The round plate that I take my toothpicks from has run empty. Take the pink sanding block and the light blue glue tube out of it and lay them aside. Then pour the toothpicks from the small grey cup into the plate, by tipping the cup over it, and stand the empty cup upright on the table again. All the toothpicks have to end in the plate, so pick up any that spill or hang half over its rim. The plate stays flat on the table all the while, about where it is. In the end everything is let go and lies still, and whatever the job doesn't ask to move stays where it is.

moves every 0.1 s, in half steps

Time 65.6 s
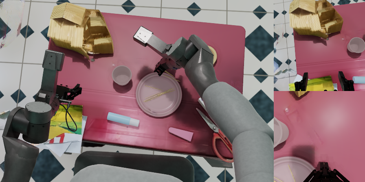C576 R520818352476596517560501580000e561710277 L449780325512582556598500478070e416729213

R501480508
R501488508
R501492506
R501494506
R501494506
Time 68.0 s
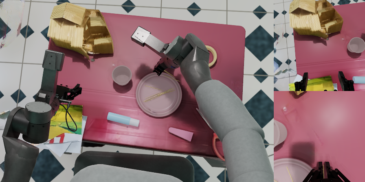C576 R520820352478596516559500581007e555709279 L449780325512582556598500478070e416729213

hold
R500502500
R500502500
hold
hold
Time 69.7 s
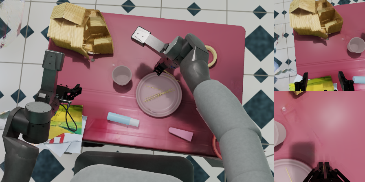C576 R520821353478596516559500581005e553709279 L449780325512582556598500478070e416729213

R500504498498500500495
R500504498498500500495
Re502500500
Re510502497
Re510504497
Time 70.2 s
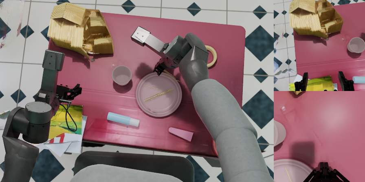C576 R520821353479596515558500581000e551709279 L449780325512582556598500478070e416729213

Re510504497
Re510502499
Re510502499
Re510502497
Re510504497
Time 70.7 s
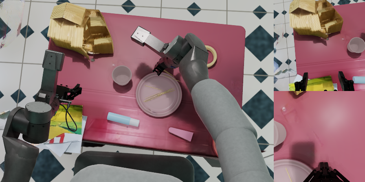C576 R520821353478596515559500581000e551709279 L449780325512582556598500478070e416729213

Re510504497
Re510502499
Re510502499
Re510502499
R500490498e534504497
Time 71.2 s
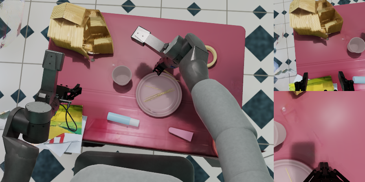C576 R520821352478596515559501581000e552709279 L449780325512582556598500478070e416729213

R502480498e552504495
R501472506
R501472508
R499482508
R501488510
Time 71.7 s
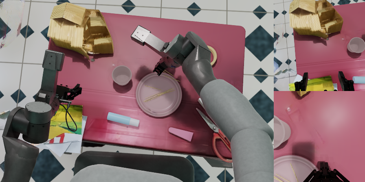C576 R520817351478597514559501581000e560709279 L449780325512582556598500478070e416729213

R501492510
R501492510
R501494510
R501494510
R501494506
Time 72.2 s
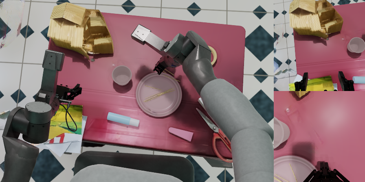C576 R520817352478596515559501581000e560709279 L449780325512582556598500478070e416729213

R500496504
hold
hold
hold
hold
R489498471
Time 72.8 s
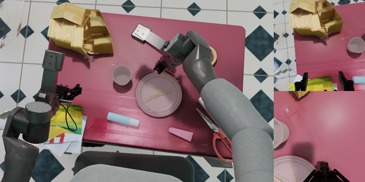C576 R520816352479596516559500581000e561710278 L449780325512582556598500478070e416729213

R481498441
R475504418
R474504414
R480516435
R486528457
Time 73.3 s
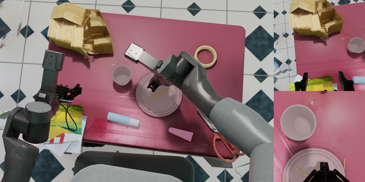C576 R515817337478596516559500581000e572715270 L449780325512582556598500478070e416729213

R496522478
R499510488
R500504496
R500502496
R502502496
R500502496
R502502496
hold
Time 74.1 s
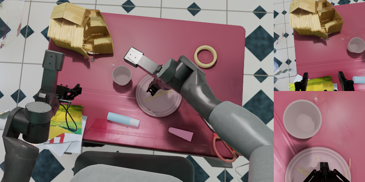C576 R515819335478596515559500581000e572716269 L449780325512582556598500478070e416729213

hold
hold
hold
R500500500500500500514
R500500500500500500508
R500500500500500500505
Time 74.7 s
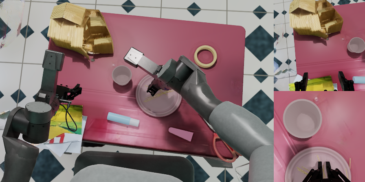C576 R515819335478596515559500581008e573716269 L449780325512582556598500478070e416729213

hold
hold
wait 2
R503482512500504500500
R508462525500508500500
R519468561500518498500
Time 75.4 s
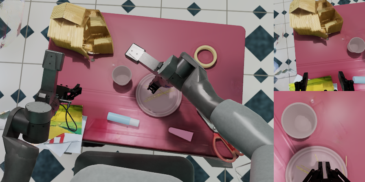C576 R516815338480597515562501578007e572715270 L449780325512582556598500478070e416729213

R527486584498528496500
R525502576497526494500
R515506561498520496500
R507516534498510498500
R503524514
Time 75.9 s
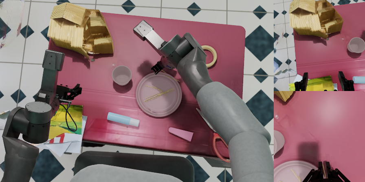C576 R521817351485598516575501567007e559711277 L449780325512582556598500478070e416729213

R502522500
R504512496
R502504498
R502504496
hold
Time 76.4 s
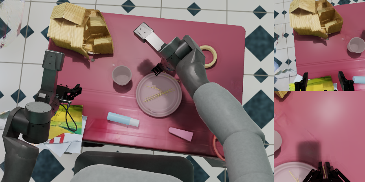C576 R521820351485598516575500567007e556711277 L449780325512582556598500478070e416729213

hold
hold
hold
R500502502
R500504502
hold
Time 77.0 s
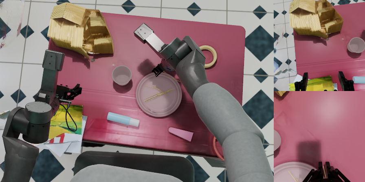C576 R522821350485598516575500567007e555711277 L449780325512582556598500478070e416729213

R500502502
hold
hold
R502502502
R502502502500498500500
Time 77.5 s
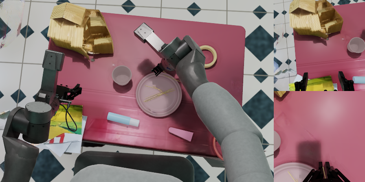C576 R521821351485598516574501567006e555711277 L449780325512582556598500478070e416729213

R504502504500494500500
R506502503500494500500
R510502503502494500500
R512502503502494498500
R510502501
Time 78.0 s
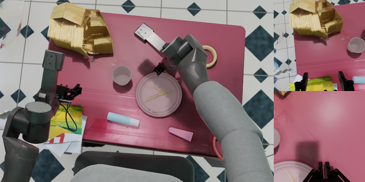C576 R522821352484597516571500571006e554710278 L449780325512582556598500478070e416729213

R508502501498498498500
R506502499
R506502497
R506502497
hold
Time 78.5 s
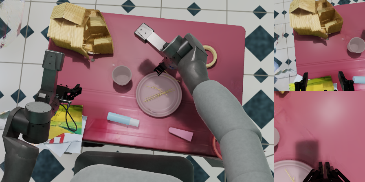C576 R523821352484598515570500571006e554710278 L449780325512582556598500478070e416729213

hold
hold
R502502496
R503502494
R501502494
R502504496
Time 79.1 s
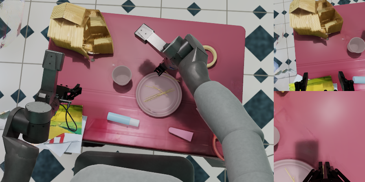C576 R523821351484598515570500571006e555710278 L449780325512582556598500478070e416729213

R502504498
R502504498
R500504496
R500504496
R500504496500500500495
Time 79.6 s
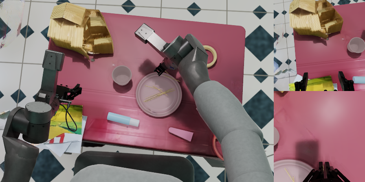C576 R523821351484598515570500571003e554710278 L449780325512582556598500478070e416729213

R500504496500500500495
R500502496
hold
hold
hold
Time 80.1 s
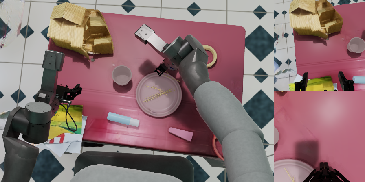C576 R523821351484598515570500571000e555710278 L449780325512582556598500478070e416729213

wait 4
R500500498500494500500
R500498500500488500500
R502498500500482500500
R504496504500480500500
R505496506500484500500
